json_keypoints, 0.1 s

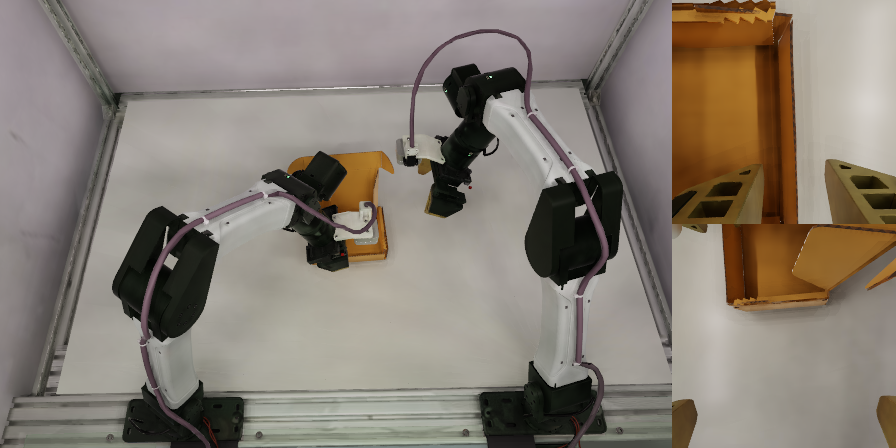R 370 -131 144, -13 42 -90, 99 1 -14, 92. L 287 28 55, -2 -39 -92, -100 -6 5, 29. Camera -141 21 943, 49 2 -87, -1 -100 -3
{"right": {"points": [385.9, -182.1, 251.8, 314.4, -131.8, 152.2, 425.6, -130.9, 136.2]}, "left": {"points": [290.0, 75.8, 164.8, 262.8, 26.9, 55.8, 312.1, 30.1, 53.3]}}

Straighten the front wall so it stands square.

{"right": {"points": [385.9, -182.1, 251.8, 314.1, -131.8, 152.2, 425.9, -130.9, 136.1]}, "left": {"points": [286.7, 74.5, 180.1, 265.8, 22.6, 71.0, 316.0, 25.8, 71.4]}}
